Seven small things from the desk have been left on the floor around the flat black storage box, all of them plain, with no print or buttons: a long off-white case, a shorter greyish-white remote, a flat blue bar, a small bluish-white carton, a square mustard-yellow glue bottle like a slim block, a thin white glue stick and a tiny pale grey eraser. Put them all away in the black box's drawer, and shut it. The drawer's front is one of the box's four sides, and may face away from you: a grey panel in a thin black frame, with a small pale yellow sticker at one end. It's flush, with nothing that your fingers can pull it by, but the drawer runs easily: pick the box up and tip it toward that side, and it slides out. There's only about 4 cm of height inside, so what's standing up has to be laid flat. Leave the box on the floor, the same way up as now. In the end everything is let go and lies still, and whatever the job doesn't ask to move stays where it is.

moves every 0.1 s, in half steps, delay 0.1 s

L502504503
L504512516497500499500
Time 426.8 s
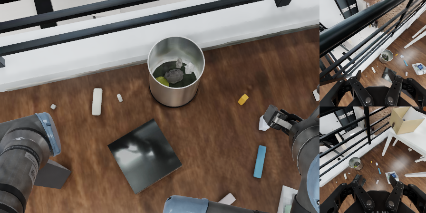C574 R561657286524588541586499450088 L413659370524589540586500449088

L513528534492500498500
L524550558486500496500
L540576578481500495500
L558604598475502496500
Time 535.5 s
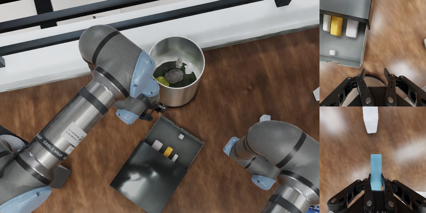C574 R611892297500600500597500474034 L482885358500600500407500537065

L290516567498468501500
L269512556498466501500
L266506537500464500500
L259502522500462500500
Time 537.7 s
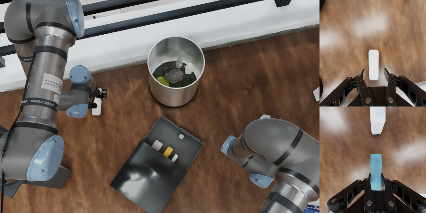C574 R607892300500600500598500479034 L418886369500600500400500502065

R258462640500418500490
R298468610500432500490
R267462605500424500490
R241456590500416500490
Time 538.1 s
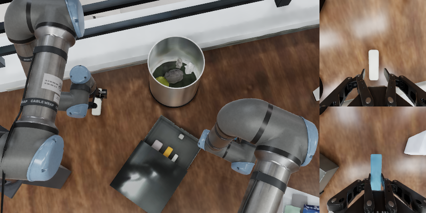C574 R582888315500600500600500508034 L418886369500600500400500502065

R290464567500432500490
R260458556500422500490
R244454540500416500490
R295462527500432500490
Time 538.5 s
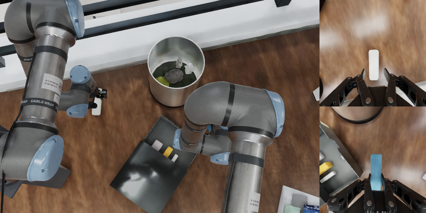C574 R554884324500600499592501538034 L418886369500600500400500502065

R282458514500428500490
R285458498500428500490
R288456487500428500490
R310460482502434499490
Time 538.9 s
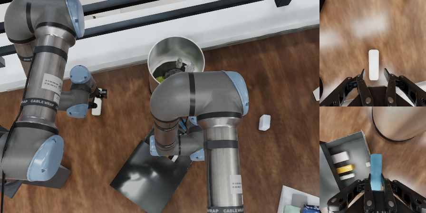C574 R524878326500600499574501568034 L418886369500600500400500502065

R353468480503448501490
R404478486503466501490
R444486491500480500490
R472492495500490500490
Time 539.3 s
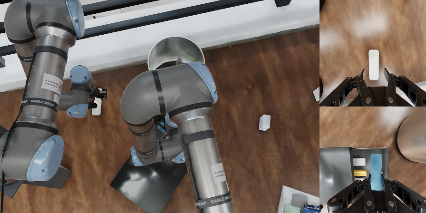C574 R509875324500600499560500580034 L418886369500600500400500502065

R486494499
R493496499
R496496500
R498498501
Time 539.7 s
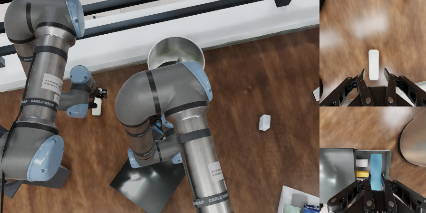C574 R506874323500600499557500582034 L418886369500600500400500502065

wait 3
R502510499 L500510500
R502520499 L500518500
R502530499 L501526502
R501538495 L500532500
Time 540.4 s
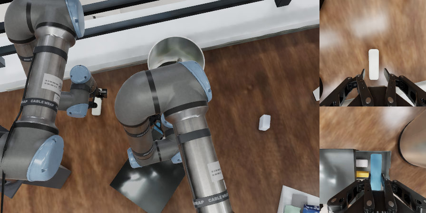C574 R506875324500600500557500582034 L418886370500600501400500502065

R501542495 L500534500
R501544495 L502536499
R501544495 L501536497
R500544496 L501538497
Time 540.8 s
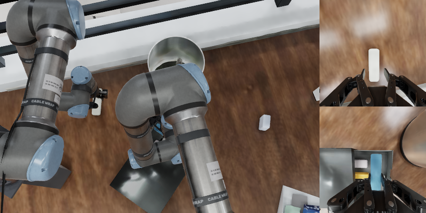C574 R506879323500600500557500582034 L418890370500600501400500502065

R501544497 L500536496
R501544497 L500534496
R501544497 L500530496
R501544497 L500528496
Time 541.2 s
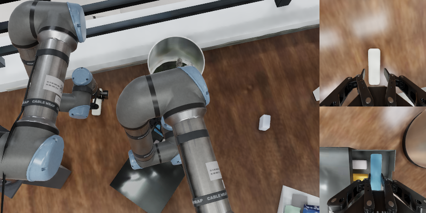C574 R506885323500600500557500582034 L418894370500600501400500502065

R501546497 L500524496
R501546497 L500522496
R500546496 L500518496
R501546495 L501514495
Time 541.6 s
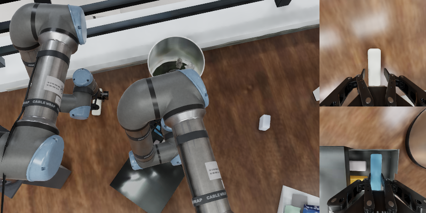C574 R506889323500600500557500582034 L418897370500600501400500502065

R498544497 L501510495
R496542500 L501508495
R489534504 L501504495498500501460
R484528509 L499502494498500501460
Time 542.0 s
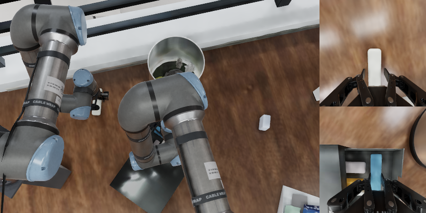C574 R506894323500600500557500582034 L418898370500600501400500502065

R487522505 L500502496498500501460
R490518503 L498500497
R496512500500500500514 L499500498500500500460
R497508499500500500510 L499500498500500500460
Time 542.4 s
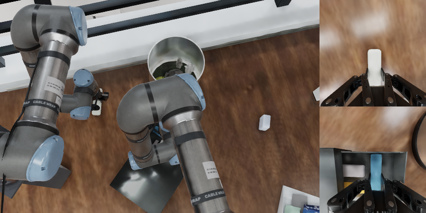C574 R504896325500600500557500582034 L418898370500600500400500502042

R499506498500500500510 L501484497500500500460
R501504497500500500510 L500474500500500500460
R501492497500500500510 L501466502
R501482497 L499460503
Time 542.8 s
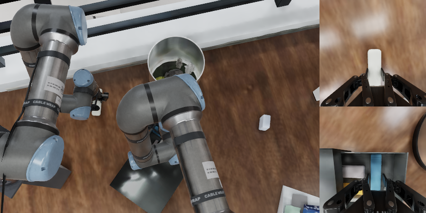C574 R504897325500600500557500582044 L418896369500600500400500502042

R501472497 L499458503496516500490
R500462500 L501456502491532500490
R498458501 L500466500491530500490
R499456503 L500476500493524499490
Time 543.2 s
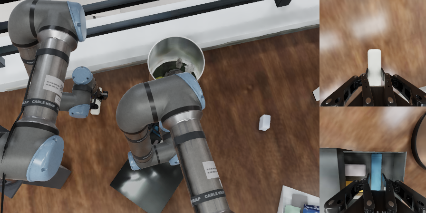C574 R504894324500600500557500582044 L418892369499600498400500509042

R499466503 L500484500496514500490
R499466503 L498492501498508501490
R499468503 L498494501
R499470503 L498496501
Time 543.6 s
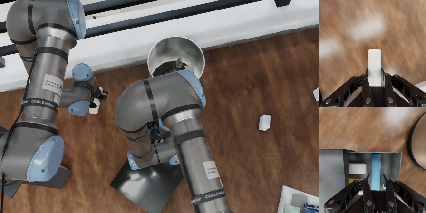C574 R504890324500600500557500582044 L418890369499600496401500515042

R499472503
R499472503
R499474503
R499476503
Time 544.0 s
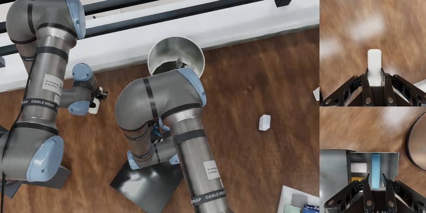C574 R504887324500600500557500582044 L418890369499600496401499516042

R499478503500500500540
R499480503500500500540
R499482503500500500540
R500482500500500500540
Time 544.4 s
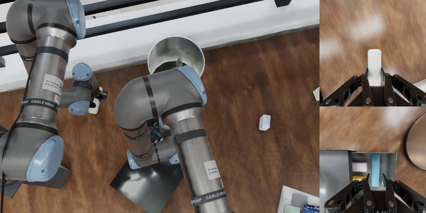C574 R504885324500600500557500582050 L418890369499600496401499516042

R500484500500500500529
R500484500500500500513
R499486503
R499488503
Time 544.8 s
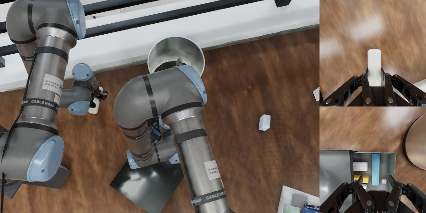C574 R504883324500600499557500582084 L418890369499600496401499516042

R499488503
R498490501
R500490500
R500490500
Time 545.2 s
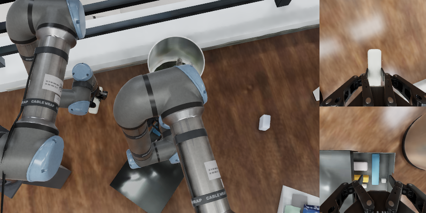C574 R504882324500600499557500582084 L418890370499600496401499516042

R501490502
R499488503
R499488503
R499488503
